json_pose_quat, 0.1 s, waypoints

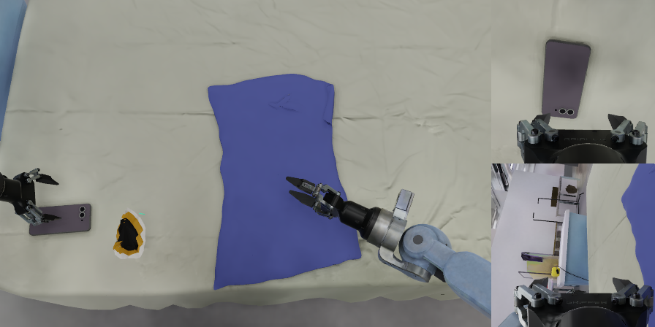R 462 -109 203, 50 86 -12, 1 -15 -99, 95. L 482 430 66, 8 -40 -91, 98 19 0, 86. Camera 169 -9 1122, 35 -1 -94, -3 -100 0
{"right": {"position": [0.462, -0.109, 0.203], "rotation": [0.631, -0.731, 0.165, -0.202], "gripper": 0.095}, "left": {"position": [0.482, 0.430, 0.066], "rotation": [0.161, 0.624, 0.754, -0.132], "gripper": 0.086}}

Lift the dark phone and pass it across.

{"right": {"position": [0.481, -0.132, 0.203], "rotation": [0.667, -0.691, 0.192, -0.199], "gripper": 0.103}, "left": {"position": [0.459, 0.471, 0.066], "rotation": [0.141, 0.665, 0.721, -0.131], "gripper": 0.092}}
